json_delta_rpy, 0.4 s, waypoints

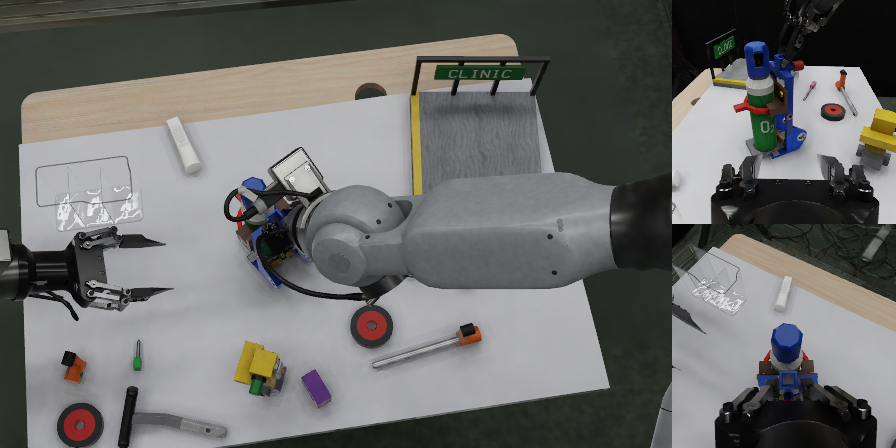R 526 46 178, 42 27 -87, 53 -85 -1, 20. L 503 203 124, 7 -86 -50, -100 -9 0, 61. Camera 107 29 1270, 35 -5 -94, -14 -99 0

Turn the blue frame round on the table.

{"right": {"position": {"x": 2.2, "y": 5.0, "z": 4.6}, "rotation": {"roll": 0.2, "pitch": -0.4, "yaw": -17.6}, "grip": 0.00}, "left": {"position": {"x": -0.2, "y": -0.1, "z": 0.4}, "rotation": {"roll": 0.0, "pitch": 0.0, "yaw": 0.1}}}
